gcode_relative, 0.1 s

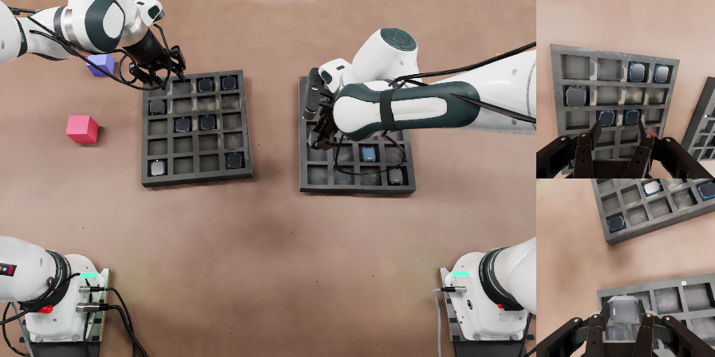R 337 -112 154, -9 32 -94, 98 -15 -14, 45. L 504 266 163, -9 -29 -95, 18 -95 27, 57. Camera -91 3 1028, 34 1 -94, 0 -100 -1

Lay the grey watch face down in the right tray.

T1 G91 G1 X-10.7 Y-2.2 Z-13.0 A-4.1 B-1.3 C1.7 S4.9
T2 G91 G1 X0.4 Y16.2 Z-14.9 A4.0 B-1.4 C-1.3 S56.7
